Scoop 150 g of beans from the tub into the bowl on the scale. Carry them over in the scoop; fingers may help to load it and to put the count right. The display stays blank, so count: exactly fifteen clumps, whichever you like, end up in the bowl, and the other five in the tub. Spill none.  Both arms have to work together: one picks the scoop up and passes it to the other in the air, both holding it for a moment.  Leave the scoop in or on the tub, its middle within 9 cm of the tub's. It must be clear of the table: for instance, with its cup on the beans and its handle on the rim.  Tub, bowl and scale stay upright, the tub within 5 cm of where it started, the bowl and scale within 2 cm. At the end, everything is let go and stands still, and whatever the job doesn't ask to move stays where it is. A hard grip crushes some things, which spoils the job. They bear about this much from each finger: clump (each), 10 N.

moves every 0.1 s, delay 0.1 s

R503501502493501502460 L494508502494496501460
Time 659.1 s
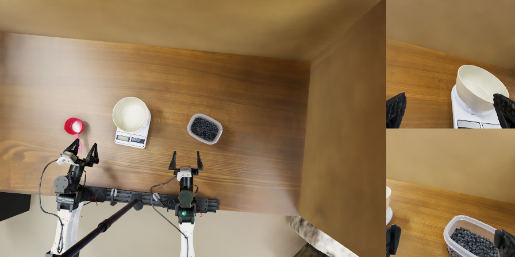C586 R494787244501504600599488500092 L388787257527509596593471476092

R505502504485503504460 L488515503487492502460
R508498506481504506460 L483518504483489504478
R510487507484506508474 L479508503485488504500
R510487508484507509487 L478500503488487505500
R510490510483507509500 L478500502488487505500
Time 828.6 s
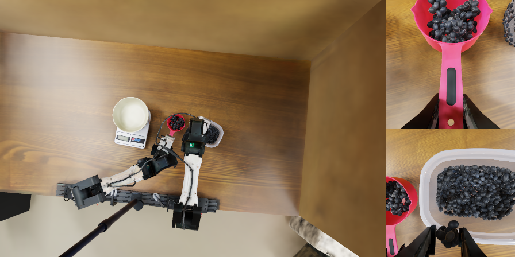C586 R504806263505596526590507457021 L474826258523576561592503461020

hold
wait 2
R488500508500496500500
R475500517500493500500
R468500524500491501500
R468500530501491501500
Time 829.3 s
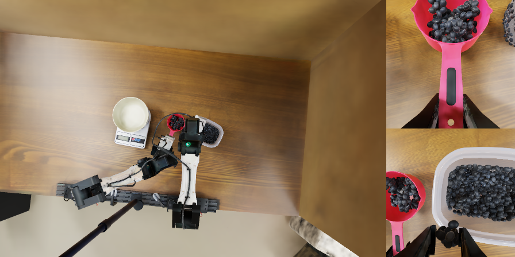C586 R496806265502596526593507465021 L474826258523576561592503461020

R468499532501491501500
R468498531502492501500
R470507530499492501500
R472516529496493500500
R480517523496495500500
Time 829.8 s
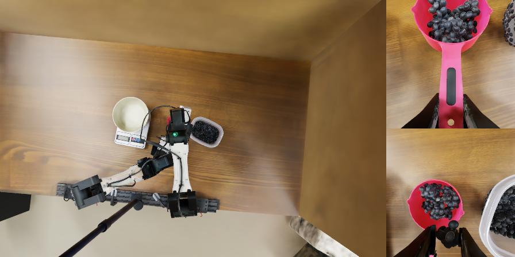C586 R484808276498597526597508478021 L474826258523576561592503461020

R490526513493498500500
R499531509491500499500
R502525508493501499506
R502516506495501499506
R501486507504501501500
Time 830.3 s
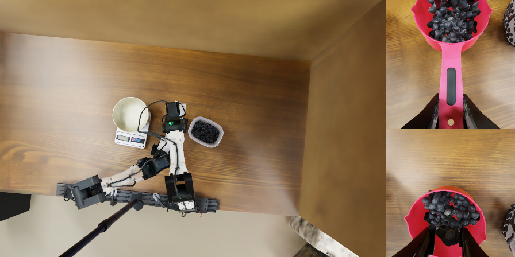C586 R481818277498599516598505480026 L474826258523576561592503461020

R499464508510500501500
R511459501511506501500
R523459493509511500500
R524476489504512499500
R533493485498516499500
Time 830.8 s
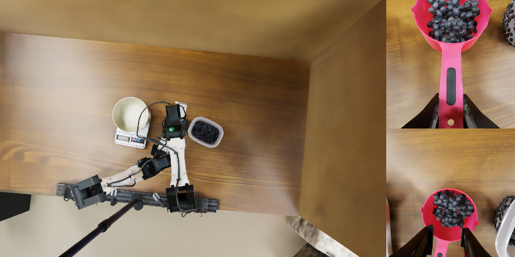C586 R483805277497596528597510477026 L474826258523576561592503461020

R540501481496520498500
R537501482496518498500
R537497483497519497500
R536496484498518497500
R536497483497518497500
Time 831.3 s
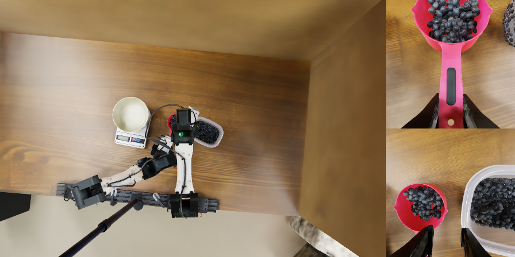C586 R495805271503597524591507459026 L474826258523576561592503461020

R527498487498514498500
R523498489498512498500
R521499489498511498500
R522499489498512498500
R520499490498511498500
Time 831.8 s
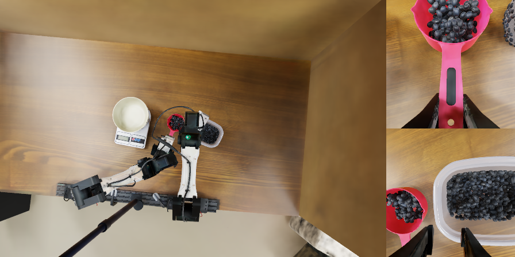C586 R502804268507597522585506448026 L474826258523576561592503461020

R519499491498510498500
R517499491498509498500
R517499491498508498500
R516499491498508498500
R516499492498508498500
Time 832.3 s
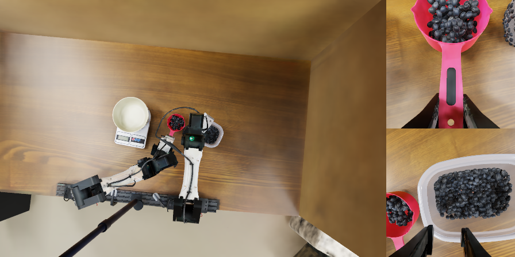C586 R506803266509597521581505442026 L474826258523576561592503461020

R513500493498507498500
R510500494498506498500
R509500494498505498500
R508500495499505498500
R508500495499504498500
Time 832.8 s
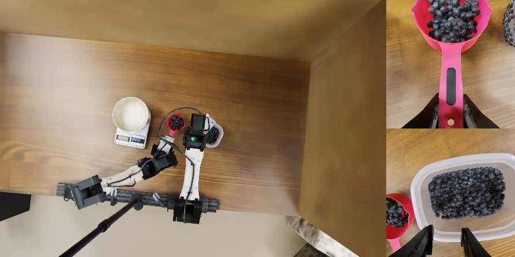C586 R507803265509598520580505440026 L474826258523576561592503461020

R508500496499504498500
R507499497499504499500
R505500498
R503499500
hold
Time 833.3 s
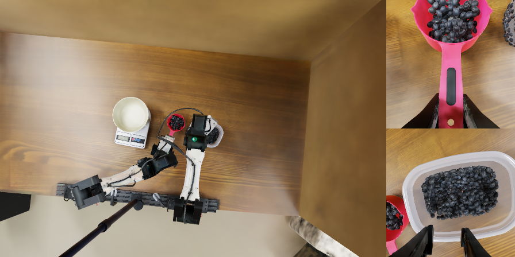C586 R509803264511598518578503437026 L474826258523576561592503461020

hold
hold
R501514503497501503500
R501529505494503506500
R501536506493504508500
R498541507492503509500
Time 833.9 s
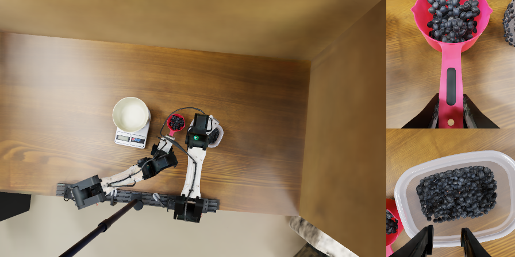C586 R510809265510599514575502434026 L474826258523576561592503461020

R496537506493502509500
R495534505493502508500
R495526505495502507500
R495516506498501505500
R496508507500500503500
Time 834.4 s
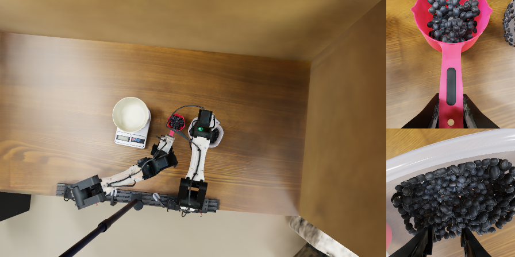C586 R510819265503600504573501432026 L474826258523576561592503461020

R497505507
R497505507
R497504507
R497505507
R497509506499500503500
R498511504498500502500
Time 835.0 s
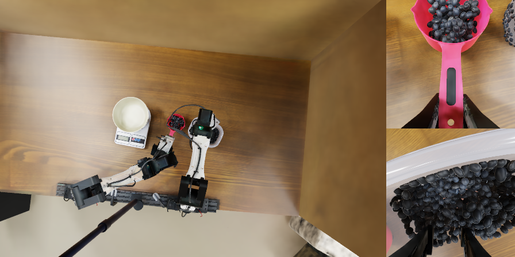C586 R510821266502600504573501432026 L474826258523576561592503461020

R498512503497500502500
R499507502
R499506502498500501500
R500506501
R500509501497500501500
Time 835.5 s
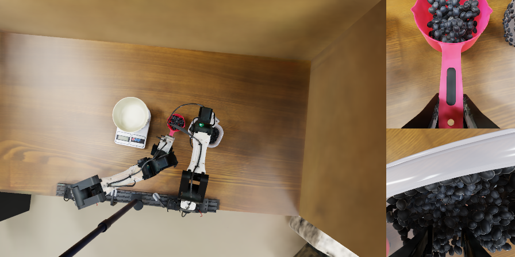C586 R510824266500600501573500432026 L474826258523576561592503461020

R500510500497500501500
R500508501
R500504500
hold
hold
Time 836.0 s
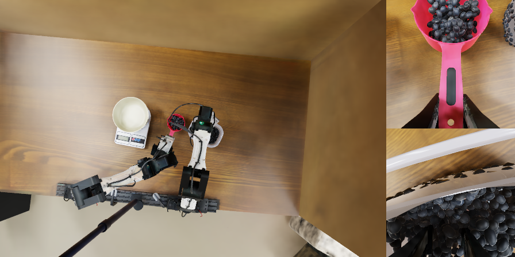C586 R509827266499600498573499432026 L474826258523576561592503461020

hold
R500501501500500500494
R500501501500500500494
hold
hold
hold
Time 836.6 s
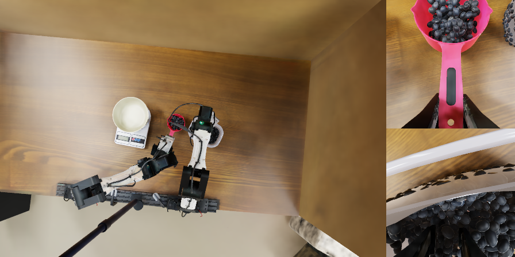C586 R509827266499600498573499432021 L474826258523576561592503461020

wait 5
R500500500500500500505
R500499500500500500505
R500499500500500500496
R500499500500500500493
hold
hold
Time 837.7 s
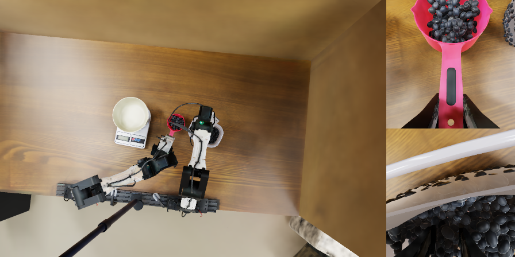C586 R509827267499600498573499432020 L474826258523576561592503461020

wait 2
R500495501501500500500
R501491503503500499500
R501481503506500499500
R501471503509500498500
R501453501515500497500
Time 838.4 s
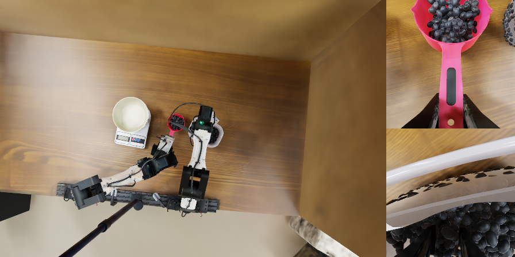C586 R510825267500600501573500432020 L474826258523576561592503461020

R500441496518500496500
R486447486516496497500
R472460479512492498500
R475482481505493499500
R484495487501495500500
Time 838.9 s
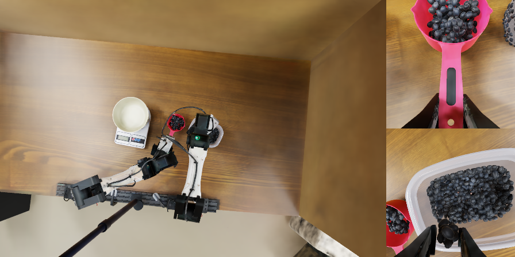C586 R505805266503597523577513437020 L474826258523576561592503461020

R494503489
R496504490
R496504490
R496503490
R497501493
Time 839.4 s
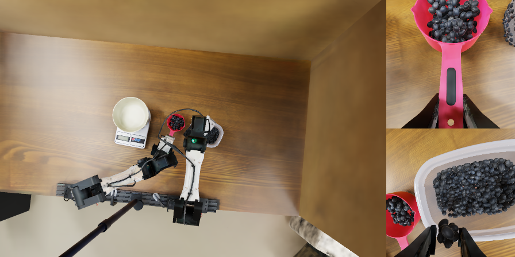C586 R504806264503598522577512437020 L474826258523576561592503461020

R498498497
R498498498
R498500499
hold
hold
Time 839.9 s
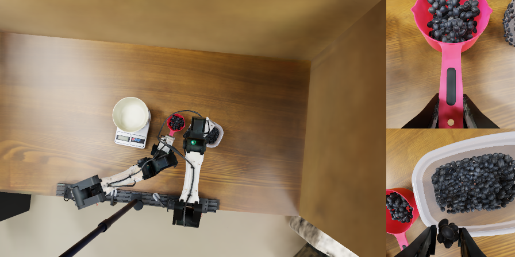C586 R504805264502597522577512438020 L474826258523576561592503461020

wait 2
R487501507500496500500
R474501515500492500500
R467501521501490500500
R466500527501490500500
R466499530502490500500
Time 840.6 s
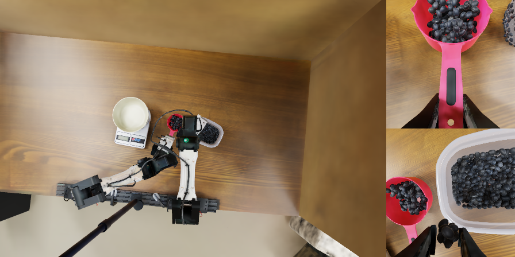C586 R493806266500598521584512447020 L474826258523576561592503461020

R466498532503491500500
R469507530500492500500
R471515529498492499500
R480516523497495499500
R490524516494498499500
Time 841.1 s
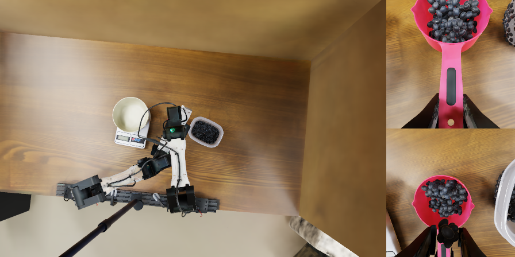C586 R480810274497598518591510460020 L474826258523576561592503461020

R499530513493500499500
R502526510494501499507
R502516508496501499507
R500485510506500500500
R499462512512500501500
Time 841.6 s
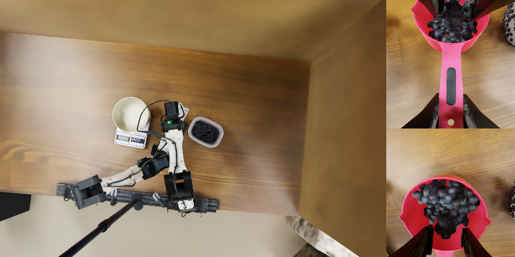C586 R479818275498599510591506459026 L474826258523576561592503461020

R512457505514499499500
R524459498513499496500
R527475492508499494500
R537490489504500492500
R541497487502500491500
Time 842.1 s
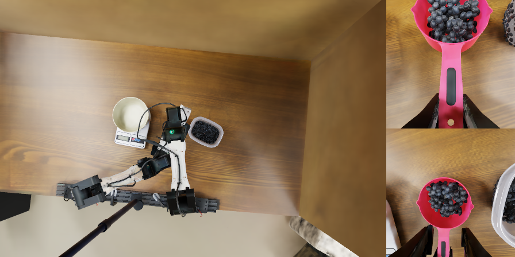C586 R484805272499597523592510462026 L474826258523576561592503461020

R542497488503500490500
R531495495503499492500
R526495496503499493500
R524497496502499493500
R525497495502500493500
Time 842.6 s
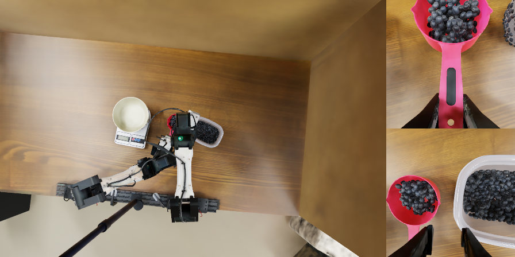C586 R495805267506597524593504463026 L474826258523576561592503461020

R523496497502500494500
R520496498502500495500
R518497499502500495500
R517497499502500495500
R517497499502501495500
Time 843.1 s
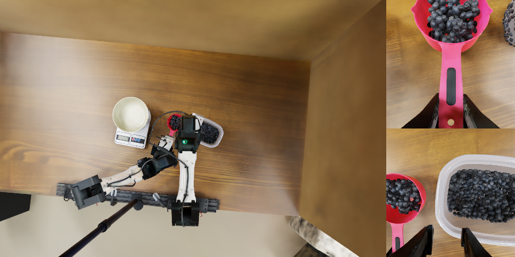C586 R500804265509596525593501464026 L474826258523576561592503461020

R517497499502501496500
R515497500502501496500
R512498501502501496500
R510498502502501497500
R509498502501501497500
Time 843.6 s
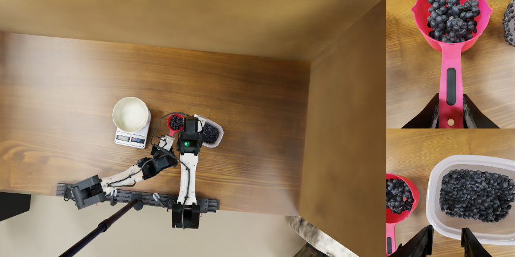C586 R502804264511596526593499464026 L474826258523576561592503461020

R509498503501502498500
R509498503501502498500
R507498503
R504498503
R502498503
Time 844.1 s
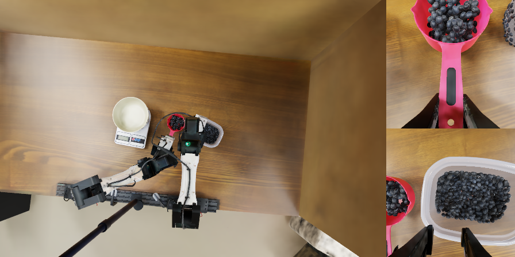C586 R504804264513596526593498463026 L474826258523576561592503461020

R502498502
R501498502
R500498503
R500498503
R500498502
R500499502
R500499502
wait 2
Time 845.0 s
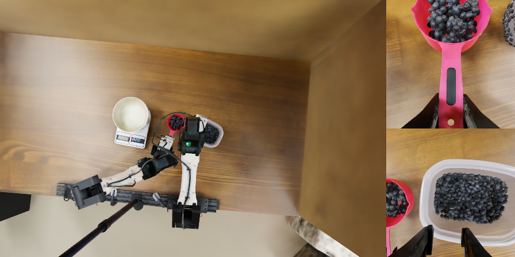C586 R504804265513595527593498463026 L474826258523576561592503461020

hold
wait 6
R507514498496502500500
R515525497492505501500
R521535495488507501500
R521537494487507502500
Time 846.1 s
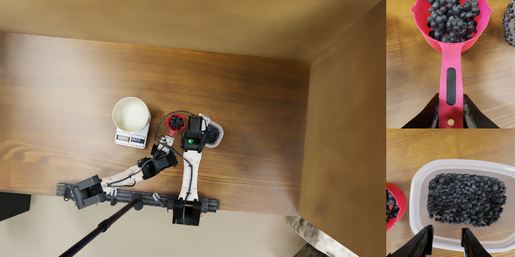C586 R509810264514597519591495458026 L474826258523576561592503461020

R513522497492505501500
R510519498493504501500
R508518499494503501500
R508518497494503501500
R504511496496501501500
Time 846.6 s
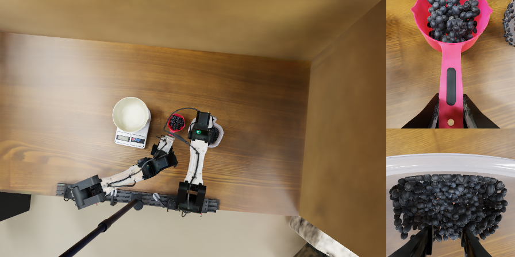C586 R514820263513599506588492453026 L474826258523576561592503461020

R501503499
hold
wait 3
R500506500498501500500
R500512500496501501500
R501512499496501501500
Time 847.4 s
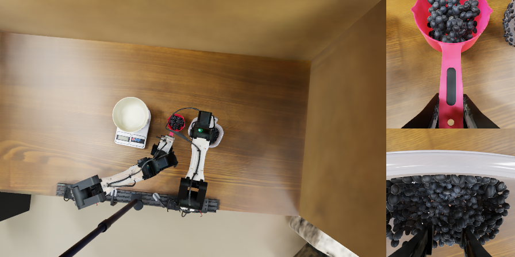C586 R514822263512599504588491453026 L474826258523576561592503461020

R501511498496501501500
R501509499497501500500
R500510499496501501500
R500510497496500501500
R502510494496501501500
